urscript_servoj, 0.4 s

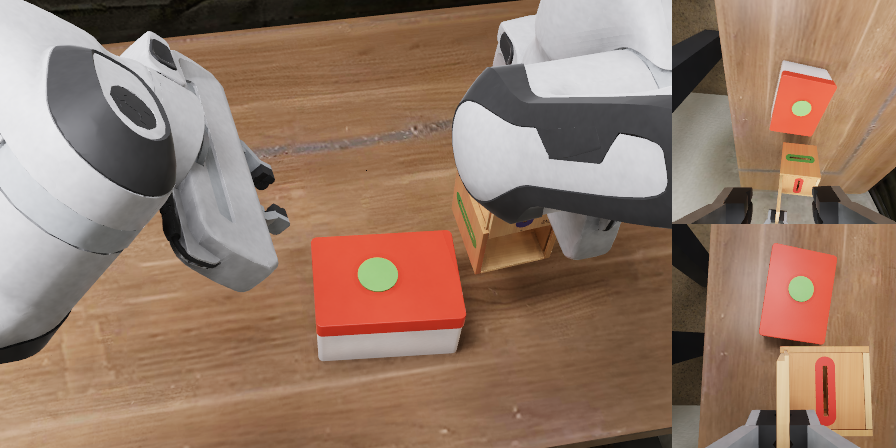R joints 2 -8 0 -141 0 139 -45, 482 -238 253, 10 0 -100, 99 3 10, 6. L joints -28 -8 9 -136 -52 134 -35, 468 8 315, 7 -64 -77, 99 10 0, 33. Camera 31 36 866, 58 -11 -80, -19 -98 0
servoj([0.0313, -0.1344, -0.0009, -2.4661, -0.0051, 2.4291, -0.7906]) # right
rq_move(234) # right
servoj([-0.4886, -0.1344, 0.1485, -2.3716, -0.9089, 2.3457, -0.6041]) # left
rq_move(146) # left

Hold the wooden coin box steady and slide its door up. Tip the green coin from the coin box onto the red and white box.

servoj([0.0052, 0.0058, -0.0301, -2.4256, -0.0042, 2.4413, -0.8036]) # right
rq_move(255) # right
rq_move(144) # left
